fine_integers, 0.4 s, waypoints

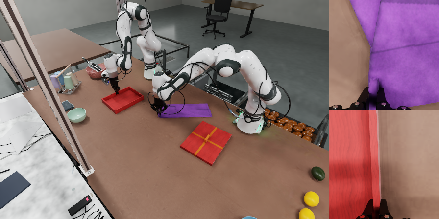R 430 -500 33, 0 0 -100, -4 -100 0, 9. L 351 -30 25, 0 0 -100, -58 81 0, 12. Camera 1082 759 972, -54 -54 -64, -71 71 0
42960,-50000,3312,-31406,585,60,930,35128,-2984,2546,-9618,29893,-33,1170

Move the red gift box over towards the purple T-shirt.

42960,-49999,3312,-31409,572,40,0,33101,-1698,7989,-9507,29172,403,0
